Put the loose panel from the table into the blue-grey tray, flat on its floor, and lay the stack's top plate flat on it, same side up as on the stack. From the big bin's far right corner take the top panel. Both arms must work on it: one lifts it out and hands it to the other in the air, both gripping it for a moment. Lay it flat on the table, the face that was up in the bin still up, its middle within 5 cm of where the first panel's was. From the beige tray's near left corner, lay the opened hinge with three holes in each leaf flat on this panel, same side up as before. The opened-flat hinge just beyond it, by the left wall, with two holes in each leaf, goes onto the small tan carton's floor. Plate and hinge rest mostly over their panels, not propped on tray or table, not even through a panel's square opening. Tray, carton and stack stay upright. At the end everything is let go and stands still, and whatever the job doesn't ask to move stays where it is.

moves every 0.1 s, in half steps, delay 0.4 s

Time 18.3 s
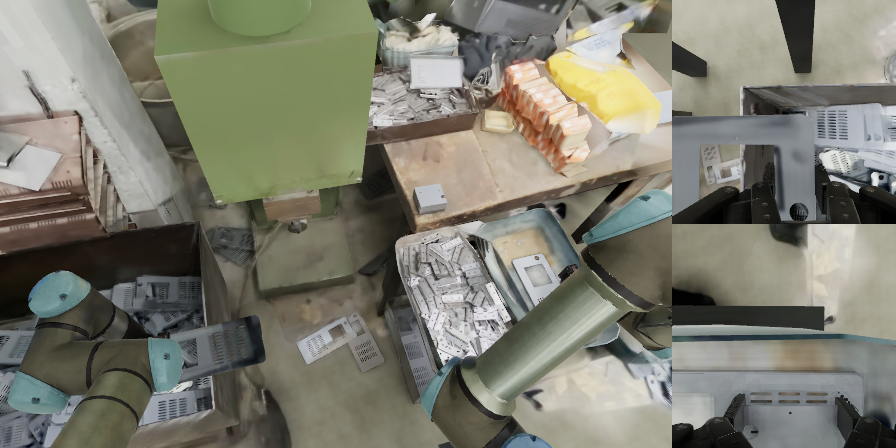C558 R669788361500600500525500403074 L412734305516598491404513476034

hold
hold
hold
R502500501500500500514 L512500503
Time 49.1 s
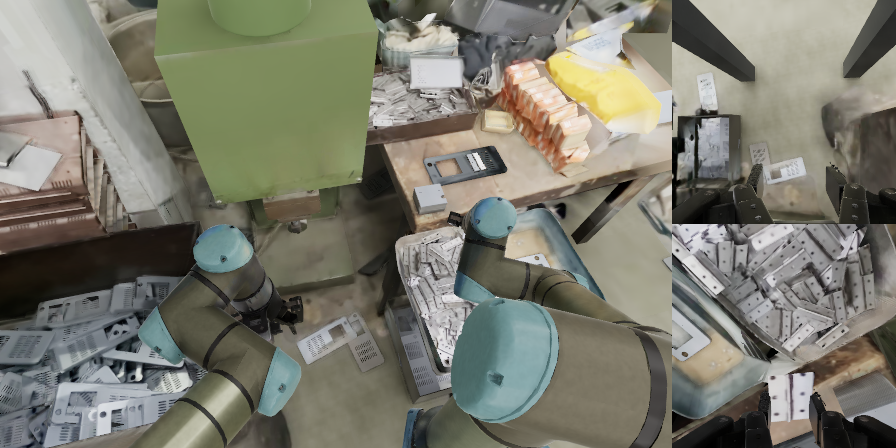C558 R593730392519587546407500537034 L478715316516598492404514476054

R560498648500494500490
R560498648500492500490
R560498648500494500490
R559498650500494500490
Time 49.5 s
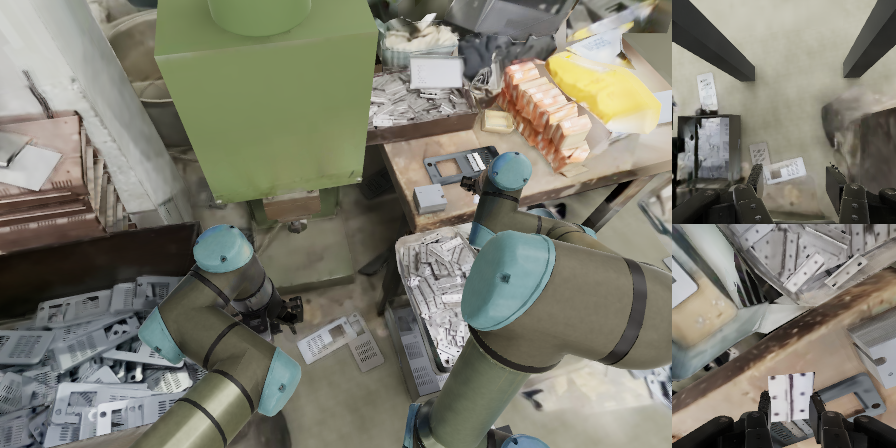C558 R604729418516587547405500533034 L478715316516598492404514476054

R558498647500494500490
R560498648500494500490
R558500647500494500490
R558500649500494500490
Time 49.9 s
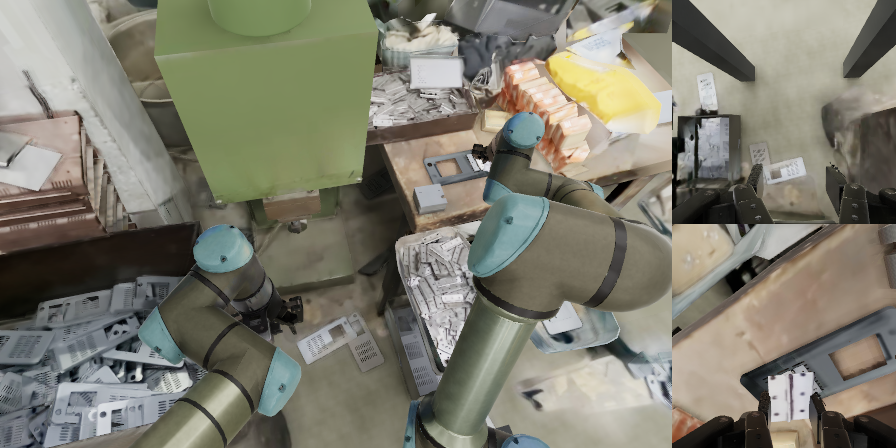C558 R615729445514587548404500529034 L478715316516598492404514476054

R553506645
R550510642
R539516620
R530516600
